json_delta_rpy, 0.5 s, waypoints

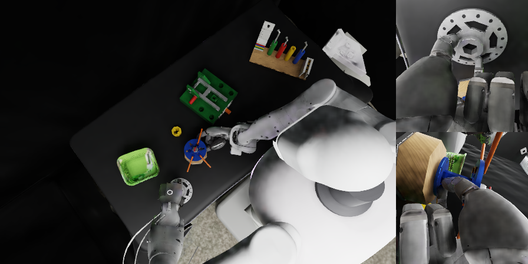R 353 172 62, -8 94 -34, -88 10 47, 0, tips -36 -92 188, -35 -96 188, -22 -78 94, -2 -80 88, 17 -86 79. L 257 345 17, 1 -1 -100, 93 -36 1, 46, tips -56 69 192, -55 126 193, -27 82 91, -7 83 86, 12 89 76. Camera 222 258 1208, 16 -11 -98, -59 -81 -1

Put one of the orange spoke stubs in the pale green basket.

{"right": {"position": {"x": 0.2, "y": 0.0, "z": 0.1}, "thumb": {"thumb_x": -0.1, "thumb_y": 0.2, "thumb_z": 0.1}}, "left": {"position": {"x": -0.2, "y": -0.2, "z": 42.7}, "rotation": {"roll": -0.1, "pitch": 0.2, "yaw": -0.1}, "grip": 0.33, "thumb": {"thumb_x": 3.0, "thumb_y": 6.6, "thumb_z": -1.3}, "index": {"index_x": 2.4, "index_y": -6.3, "index_z": -1.0}}}
